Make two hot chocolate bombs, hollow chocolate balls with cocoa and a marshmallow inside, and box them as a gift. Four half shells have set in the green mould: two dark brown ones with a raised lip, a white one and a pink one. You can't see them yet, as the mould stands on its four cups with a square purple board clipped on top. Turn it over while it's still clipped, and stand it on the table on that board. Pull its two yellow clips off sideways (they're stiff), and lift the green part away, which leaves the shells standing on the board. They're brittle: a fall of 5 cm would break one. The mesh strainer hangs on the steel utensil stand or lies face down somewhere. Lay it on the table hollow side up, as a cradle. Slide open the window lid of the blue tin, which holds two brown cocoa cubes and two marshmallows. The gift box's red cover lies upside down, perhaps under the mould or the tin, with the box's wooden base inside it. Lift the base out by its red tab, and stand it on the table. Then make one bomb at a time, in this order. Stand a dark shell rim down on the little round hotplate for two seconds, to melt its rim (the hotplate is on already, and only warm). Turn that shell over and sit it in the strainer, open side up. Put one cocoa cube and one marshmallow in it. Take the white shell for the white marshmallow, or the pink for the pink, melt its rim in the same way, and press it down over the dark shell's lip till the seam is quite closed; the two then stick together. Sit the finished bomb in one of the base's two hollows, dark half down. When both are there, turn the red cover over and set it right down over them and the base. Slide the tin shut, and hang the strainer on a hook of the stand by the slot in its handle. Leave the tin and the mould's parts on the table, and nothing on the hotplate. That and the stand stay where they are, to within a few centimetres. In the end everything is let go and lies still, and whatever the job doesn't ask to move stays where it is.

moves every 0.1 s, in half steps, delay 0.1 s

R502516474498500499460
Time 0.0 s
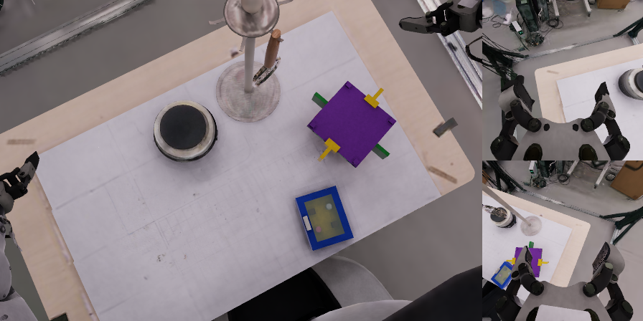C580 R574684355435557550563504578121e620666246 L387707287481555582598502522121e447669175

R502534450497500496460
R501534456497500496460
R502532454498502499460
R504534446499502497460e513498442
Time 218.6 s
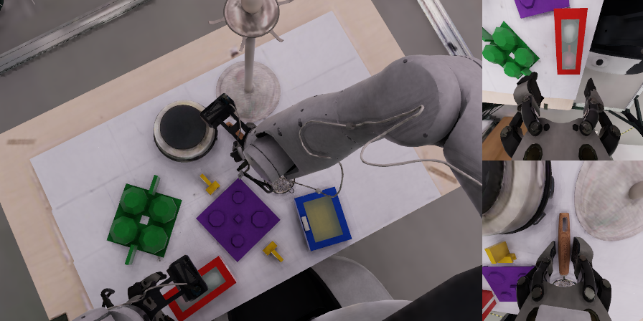C580 R501757307473592527573502568027e554630291 L463724225521596517555503417083e412631154

R500500500500500500477
R500500500500500500477
R500500500500500500477
R500492500
R500484500
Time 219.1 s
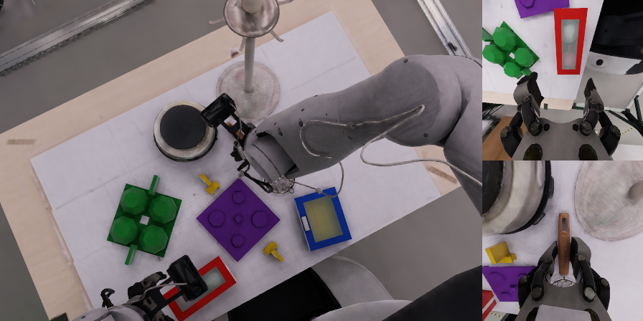C580 R501757307473593526573502568023e554630291 L463724225521596517555503417083e412631154

R499468502
R496458503
R496470505
R496488505
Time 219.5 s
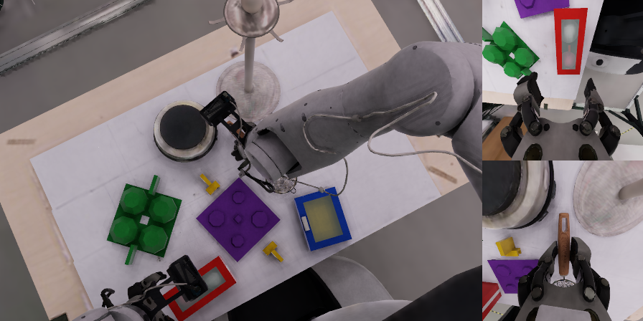C580 R501752307473593526573502568023e555626293 L463724225521596517555503417083e412631154

hold
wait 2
R505470504513500511490
R512444508523500520490
R523434502523500525490
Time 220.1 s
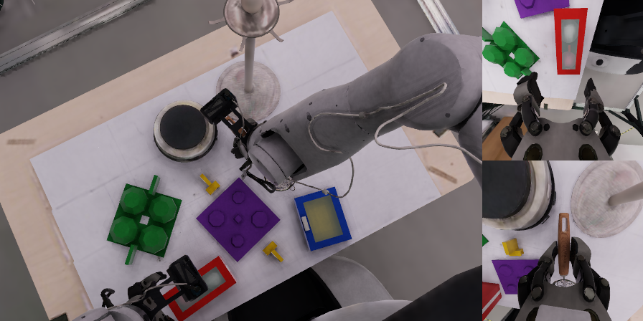C580 R501747308468589533573502568023e558623295 L463724225521596517555503417083e412631154

R523432502525500526490
R526432502525500526490
R525432499525500526490e573504514
R529434501524502523490e573512509
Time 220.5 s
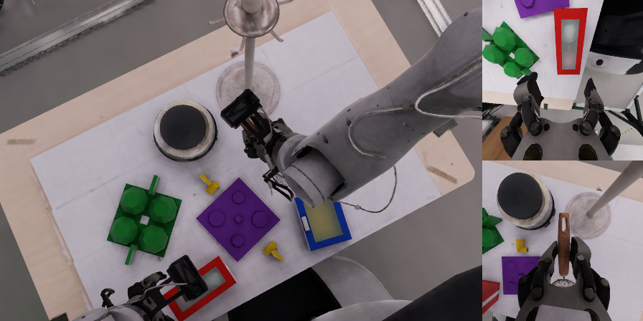C580 R505733309451572549572502569023e569620299 L463724225521596517555503417083e412631154

R528438498523502525490
R525438499525500526490
R530440499524500523490
R532440498524502523490
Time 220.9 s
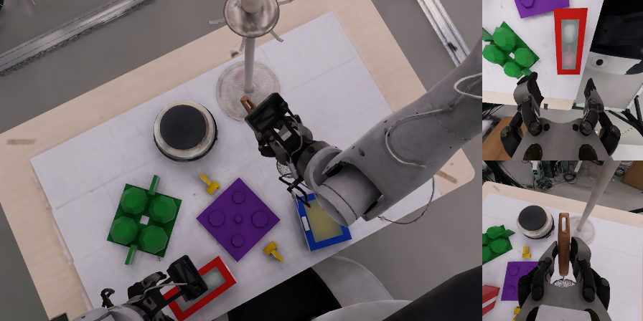C580 R509719310440551562572502569023e582622299 L463724225521596517555503417083e412631154

R530440499524502523490
R529442496524500523490
R530440499526500524490
R529440501526500524490e562528482
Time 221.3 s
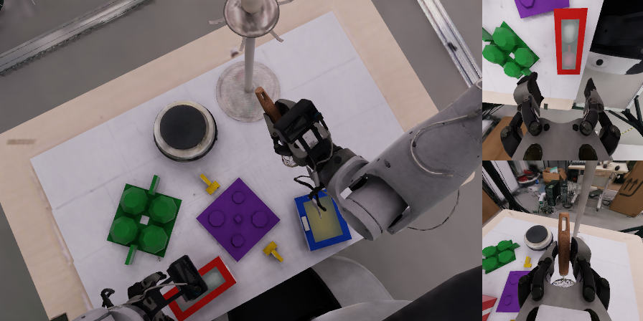C580 R513705311432525569572501570023e590625298 L463724225521596517555503417083e412631154

R529440501526500524490e570532476
R532438507525504526490
R528438507526504524490
R522436506526502524490e553526473
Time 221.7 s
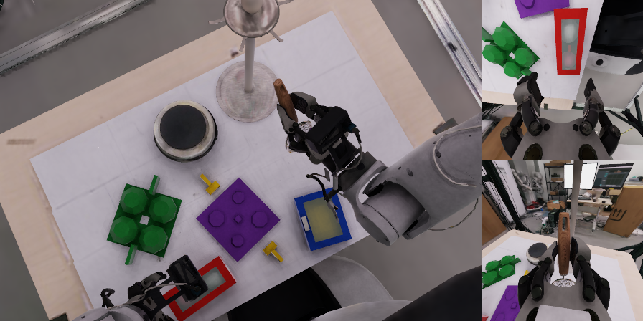C580 R517693311430501571571501570023e600630295 L463724225521596517555503417083e412631154

R522436509525502526490e562530464
R525440517523504525490
R520440519526502524490
R505460522519502516490
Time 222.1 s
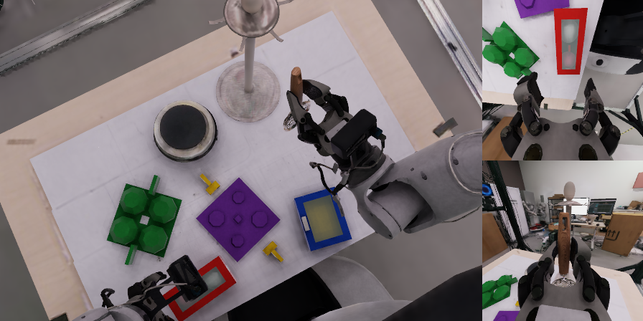C580 R520677313433471568571500570023e610636289 L463724225521596517555503417083e412631154

R497484525509502509490
R488490516505500507490e507520486
R488492510505500504490e511524483
R497498512503502504490
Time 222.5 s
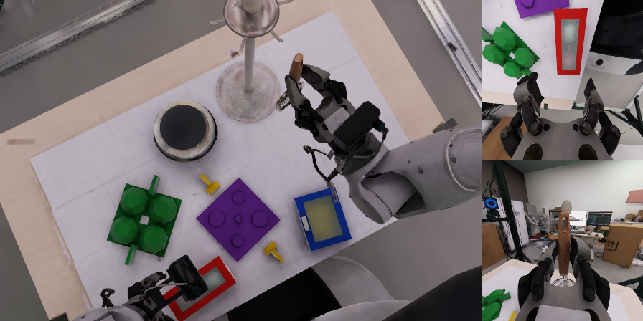C580 R519672317435461566571499570023e612639287 L463724225521596517555503417083e412631154

R495498511
R491494509505500504490
R488492510505498504490e505520485
R492494507e512522479
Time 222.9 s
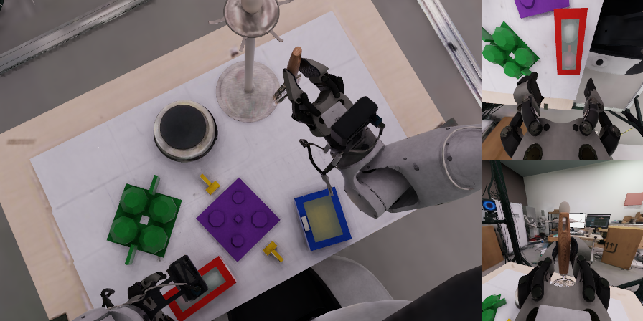C580 R517671320436458565571499570023e612641285 L463724225521596517555503417083e412631154

R505502504
R504504500
hold
hold
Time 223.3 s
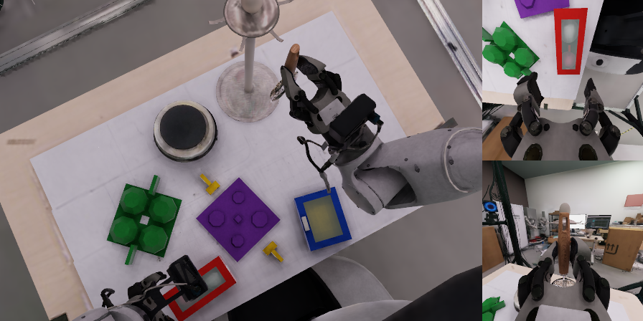C580 R517671320437457564572499570023e614643283 L463724225521596517555503417083e412631154

hold
R491506509496500498490
R483512521492502494490
R479504525495502496490
R478496523e496512494
R480496519e498516490
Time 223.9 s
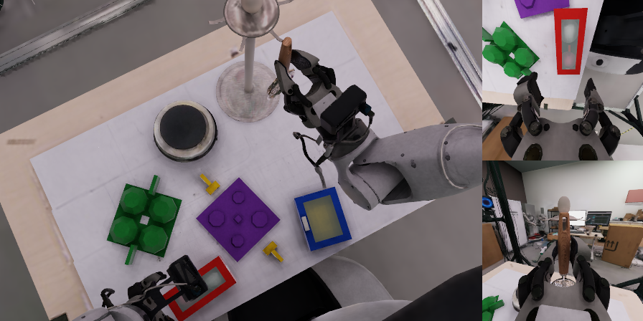C580 R515673323436461566572499569023e613643284 L463724225521596517555503417083e412631154

R487500518
R491502509
R490500506
R489498508
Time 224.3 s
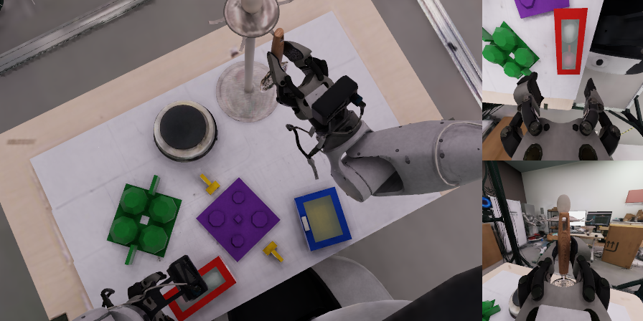C580 R512673327436461566572499569023e612645283 L463724225521596517555503417083e412631154

R490496506
R494502504e503512490
R496510503e503516486
R502518501
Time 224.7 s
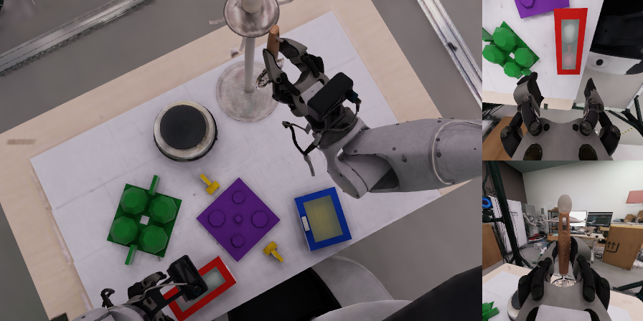C580 R511673328436461566572499569023e611646282 L463724225521596517555503417083e412631154

R501516498
R499506497
R498506499
R499504497
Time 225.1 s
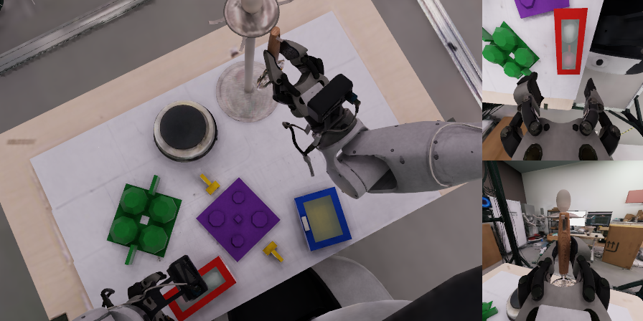C580 R511674328436460566572499569023e611648281 L463724225521596517555503417083e412631154

R499504497
R499504497
R498504499
R498504499
R499504497
R499504497
R498504499
R498504499
R498504499
R498504499
R498504499498498499521
R500504500498500499521
R501502498498500499517
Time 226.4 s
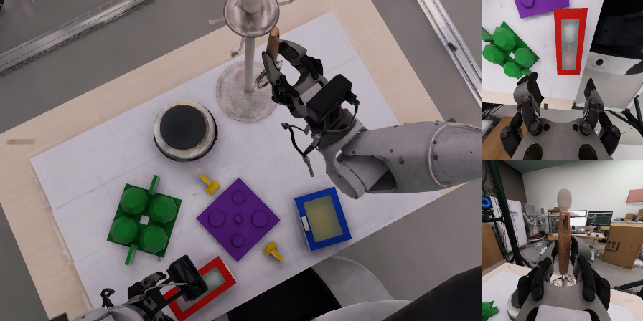C580 R510675328436461566572500570033e611648281 L463724225521596517555503417083e412631154

R503498499
R502498501
hold
hold
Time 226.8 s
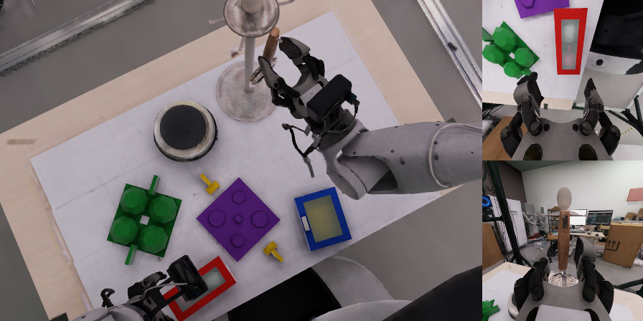C580 R511675328436462566572500570043e611648281 L463724225521596517555503417083e412631154

R513506486
R527512473
R519512478
R516510481
R519506478e519512478
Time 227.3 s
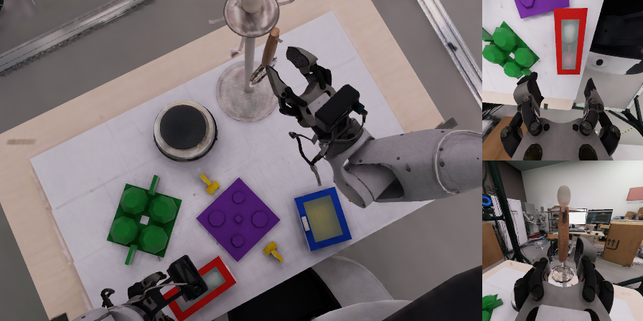C580 R514677324436462567572500570043e613648279 L463724225521596517555503417083e412631154

R520510477e521512475
R520510486
R515504487
R512500490
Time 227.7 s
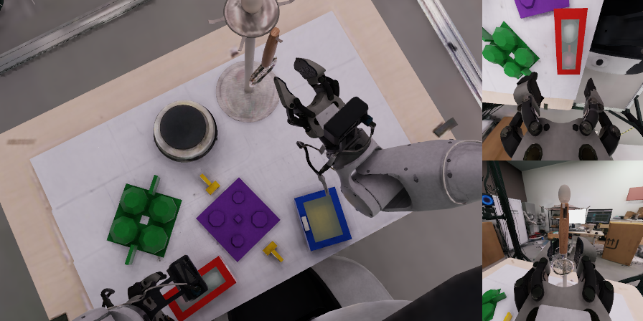C580 R517679321436462567572500570043e616650276 L463724225521596517555503417083e412631154

R510502489
R510502489e511510481
R511502487e514510480
R510502494
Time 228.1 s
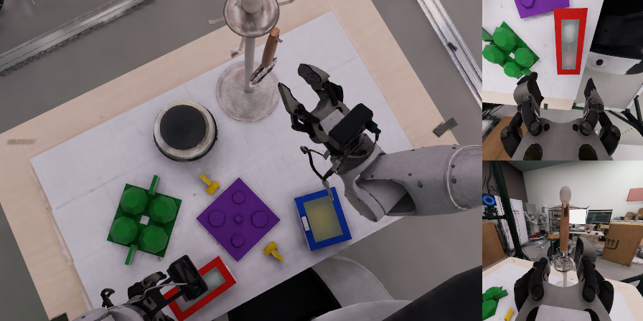C580 R519680318435462566572500570043e618650274 L463724225521596517555503417083e412631154

R504500497
R502496501
R502496501
R502496501
R502496501
R502496501
hold
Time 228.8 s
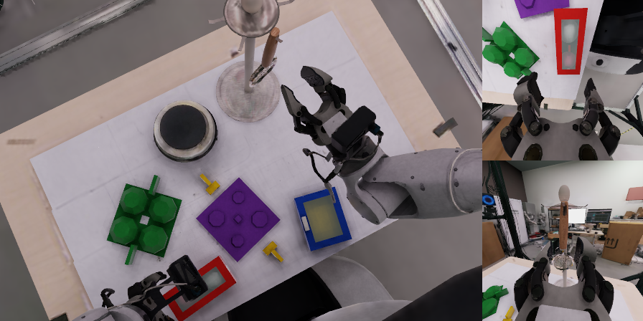C580 R520680318436462566572500570043e619651273 L463724225521596517555503417083e412631154

hold
hold
hold
hold
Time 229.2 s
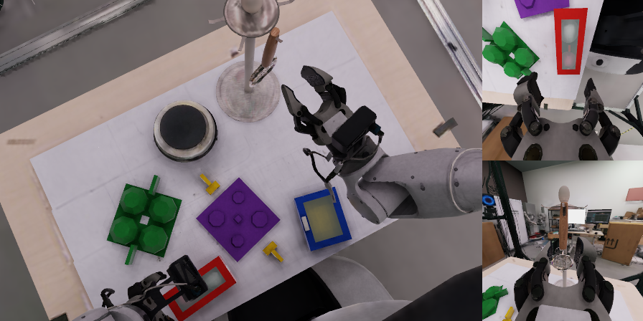C580 R520680318436462566572500570043e619651273 L463724225521596517555503417083e412631154

hold
hold
hold
hold
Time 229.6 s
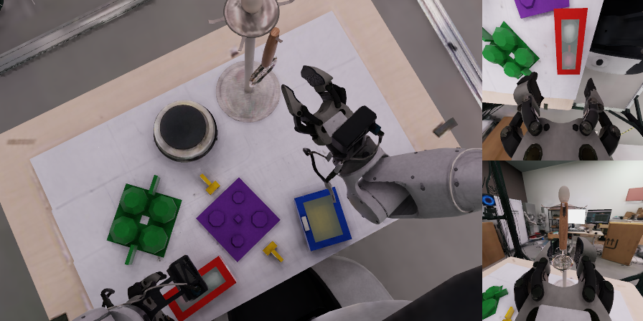C580 R520680318436462566572500570043e619651273 L463724225521596517555503417083e412631154

hold
hold
hold
hold
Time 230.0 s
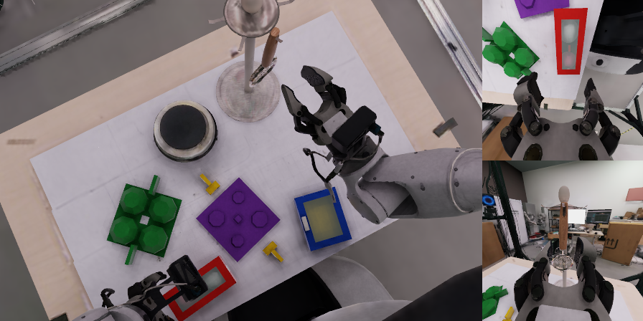C580 R520680318436462566572500570043e619651273 L463724225521596517555503417083e412631154

done
